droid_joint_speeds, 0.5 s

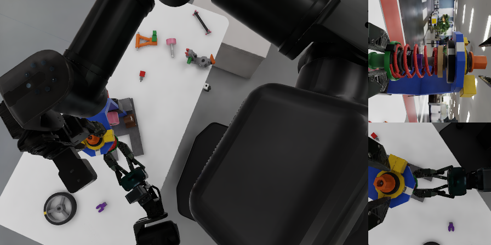R joints -95 -16 95 -100 -2 27 84, 414 53 348, -1 1 -100, 55 84 0, 45. L joints -6 39 -62 -85 23 -37 22, 413 52 191, 86 -51 -2, -51 -86 0, 26. Camera 161 16 958, 7 -16 -98, -93 -38 0

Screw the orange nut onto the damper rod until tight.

[-0.02, 0.10, 0.03, 0.61, 0.13, -1.94, -0.05, 0.52, 0.00, 0.00, 0.00, 0.00, 0.00, 0.00, 0.00, 1.00]
